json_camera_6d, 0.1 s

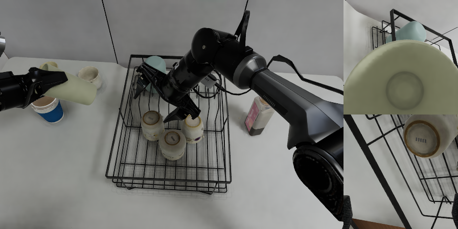R -42 -20 608, -53 44 73, 75 64 16, 83. L -265 -70 573, 57 -30 76, 72 -26 -65, 70. Camera 686, 0 -55 -84
{"right": {"position": [-0.042, -0.020, 0.608], "rotation": [0.392, -0.632, 0.669, 0.753, 0.638, 0.162], "gripper": 0.083}, "left": {"position": [-0.265, -0.070, 0.573], "rotation": [-0.396, -0.916, -0.067, 0.717, -0.263, -0.646], "gripper": 0.070}}

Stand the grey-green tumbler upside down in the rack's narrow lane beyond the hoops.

{"right": {"position": [-0.060, -0.036, 0.595], "rotation": [0.376, -0.497, 0.782, 0.635, 0.753, 0.173], "gripper": 0.083}, "left": {"position": [-0.259, -0.110, 0.551], "rotation": [-0.541, -0.840, -0.037, 0.575, -0.338, -0.745], "gripper": 0.057}}
